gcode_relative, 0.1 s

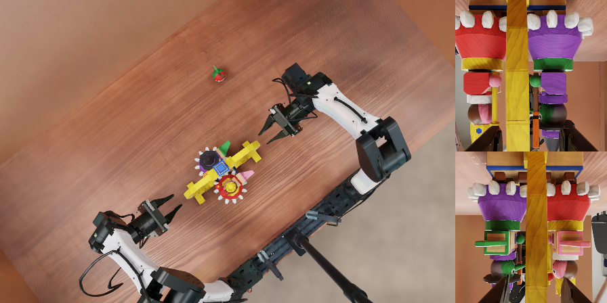R 300 -115 154, -3 88 -47, -100 -1 3, 31. L 314 212 160, 1 -89 -46, 100 1 2, 31. Camera 253 65 1273, 7 -6 -100, -61 -79 0

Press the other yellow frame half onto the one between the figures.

T1 G91 G1 X-0.3 Y-1.4 Z-0.7 A0.0 B0.0 C0.0 S31.8
T2 G91 G1 X0.3 Y0.7 Z-1.3 A-0.1 B0.1 C0.0 S31.8
